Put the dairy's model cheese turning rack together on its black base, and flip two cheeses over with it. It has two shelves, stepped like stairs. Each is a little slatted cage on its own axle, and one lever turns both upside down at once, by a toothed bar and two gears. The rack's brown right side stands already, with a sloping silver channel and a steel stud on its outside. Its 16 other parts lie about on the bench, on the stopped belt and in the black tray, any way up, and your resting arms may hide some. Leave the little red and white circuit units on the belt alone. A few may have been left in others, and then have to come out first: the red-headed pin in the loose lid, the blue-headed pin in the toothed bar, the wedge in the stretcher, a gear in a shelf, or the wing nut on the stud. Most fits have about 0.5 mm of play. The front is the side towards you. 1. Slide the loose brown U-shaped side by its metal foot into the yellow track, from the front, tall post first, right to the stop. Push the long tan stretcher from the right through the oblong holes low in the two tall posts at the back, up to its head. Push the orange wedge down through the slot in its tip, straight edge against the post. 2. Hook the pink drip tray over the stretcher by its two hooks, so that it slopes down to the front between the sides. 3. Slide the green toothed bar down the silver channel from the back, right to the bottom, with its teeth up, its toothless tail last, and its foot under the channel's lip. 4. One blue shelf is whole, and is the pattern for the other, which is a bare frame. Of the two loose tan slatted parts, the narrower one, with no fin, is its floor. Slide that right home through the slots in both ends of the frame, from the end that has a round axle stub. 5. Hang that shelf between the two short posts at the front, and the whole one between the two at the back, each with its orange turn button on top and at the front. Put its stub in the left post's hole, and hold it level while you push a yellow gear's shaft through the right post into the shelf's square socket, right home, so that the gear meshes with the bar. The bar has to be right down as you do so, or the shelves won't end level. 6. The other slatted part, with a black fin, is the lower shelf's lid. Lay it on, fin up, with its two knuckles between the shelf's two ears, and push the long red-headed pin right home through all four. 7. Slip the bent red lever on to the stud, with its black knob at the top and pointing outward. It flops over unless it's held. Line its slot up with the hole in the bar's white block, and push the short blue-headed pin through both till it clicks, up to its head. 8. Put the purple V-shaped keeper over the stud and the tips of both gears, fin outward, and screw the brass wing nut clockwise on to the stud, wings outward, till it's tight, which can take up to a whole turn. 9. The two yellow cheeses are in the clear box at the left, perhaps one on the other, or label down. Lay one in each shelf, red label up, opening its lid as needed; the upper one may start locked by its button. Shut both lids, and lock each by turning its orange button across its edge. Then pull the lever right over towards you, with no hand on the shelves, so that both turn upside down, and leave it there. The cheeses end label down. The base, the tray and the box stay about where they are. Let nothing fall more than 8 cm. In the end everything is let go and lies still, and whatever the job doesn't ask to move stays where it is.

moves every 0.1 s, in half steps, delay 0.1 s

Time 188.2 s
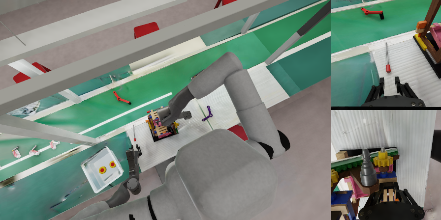C573 R506729287507599490534488407026e557613320 L451746264486554583599500517025e420646183

hold
hold
hold
R499486502 L500506508
R497470503 L497510516
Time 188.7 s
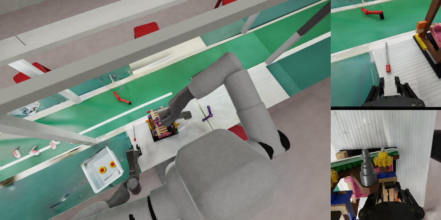C573 R506729287507599490535488407029e557613320 L451747264486554583599500517025e420647183

R498460506 L495514528503500499500
R498460506 L492518537
R499476504 L494516538
R499492502e494480492 L495514536
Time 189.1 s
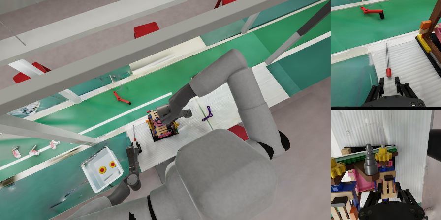C573 R505722288506599489535488407029e558609320 L450750269486553583599499517025e420650186

Re492482491 L497510524
L498504514
L498502506502500501476
L499500504502500501476
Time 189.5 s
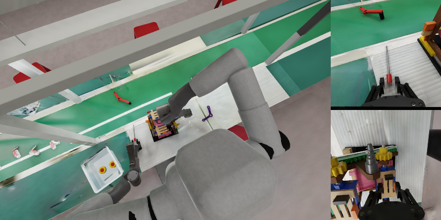C573 R506722288507599490534488407029e558607319 L450752273486553584599499517019e421653188

L499500502500500500487
L499500502500500500490
L501498503500500500490
L502500501500500500490
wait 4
R503492490495510503500 L499478502
R506486481487518507500 L499456502
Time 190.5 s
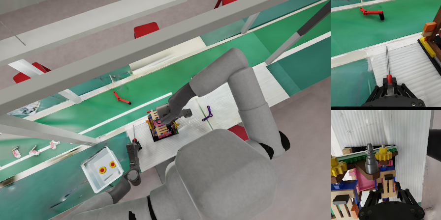C573 R506721287507599489533487407029e559606319 L450751273486553584599500517011e420652188

R511478478481530509500 L500440508499516502490
R519472474476540509500 L502434515497532503490
R525474481472546510500 L495430522498546506490
R533480483468550509500 L494426525498556506490
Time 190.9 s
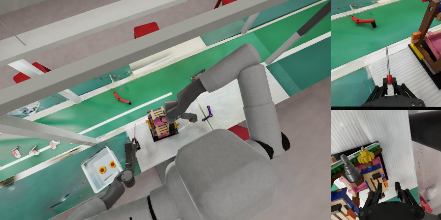C573 R509717282496596472511473404029e571606323 L451741275501555584600500499011e419641182

R536492492465552506500 L485436522501560509490
R537500495463552503500 L481444521506560508490
R535508503460552502500 L478462516508560509490
R534514506457550503500e614574498 L478470516510560509490
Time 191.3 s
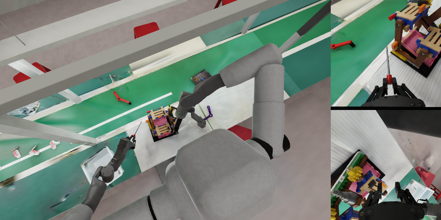C573 R515714280478586453479449417029e592611326 L452729277537555575589504454011e420631177

R531522514458548501500e611582489 L484486516508560509490
R532524512455548503500 L488494517508560509490
R529524515453546502500 L491506516509558505490
R529528520453546502500 L491514514510556503490
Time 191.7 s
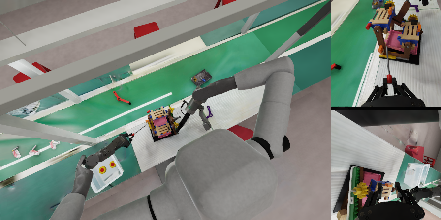C573 R520717282456567440457426448029e612625324 L452727279565553554558511419011e418637184

R531532520453544502500e560560471 L498522512509542499490e498566558
R534534519453544504500e554562469 L503524511510532495490e505564550
R529532520450544505500 L518518508506516494490
R529532520450542505500 L529506515
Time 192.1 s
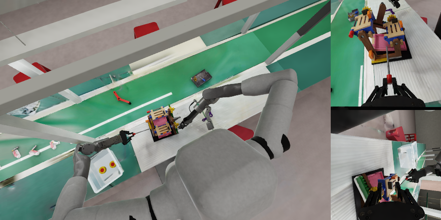C573 R524721287434543439452413492029e622636319 L453731280579549536533516407011e418648195

R528536519450540505500 L520500509
R525538520448538505500 L512498502
R513540519448536505500
R505542518450534505500e483578480
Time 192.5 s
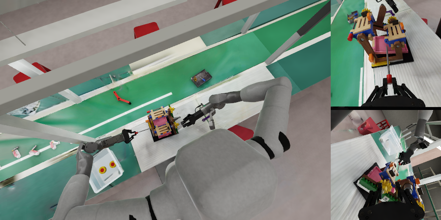C573 R527726292415516451462416538029e622647316 L456731282580548536532516407011e418649196

R494540511458528506500e479574479
R487536508465524506500
R477522495480512502500
R469512484494502500500
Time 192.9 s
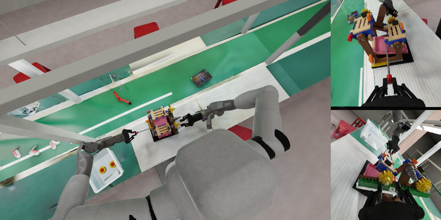C573 R525732296406500466476428566029e618659313 L456731282580548536532516407011e418649196

R480502490
R494502494
R503504497
R503502499
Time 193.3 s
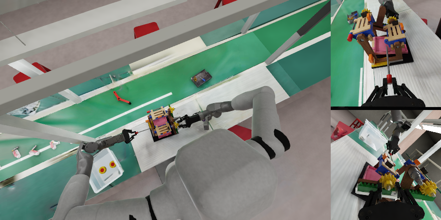C573 R522733294406499466477429567029e615661313 L456731282580548536532516407011e418649196

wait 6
R497502497 L502498501504500501490
R494502498 L504496501510498503490
R494500498 L504496499510500503490
R492500498 L505496497508500502490
R490500497 L506494500510500503490
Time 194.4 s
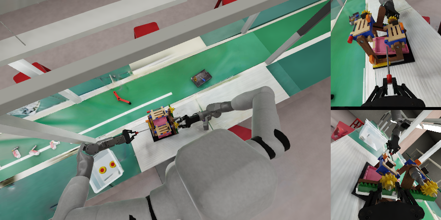C573 R521733294406500466476430567029e615661313 L456731282579548539532522408011e418649194

R492500498 L505496497510500503490
R492500500 L503498499
R490500499
R492500500
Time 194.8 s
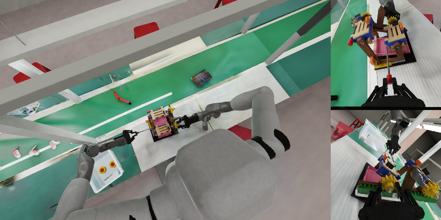C573 R520733294406500466476430567029e615662313 L457731282578547541532527409011e418648193

R496500501
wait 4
R500500500
hold
hold
hold
L504500501500500500508
L506500502
L506500500
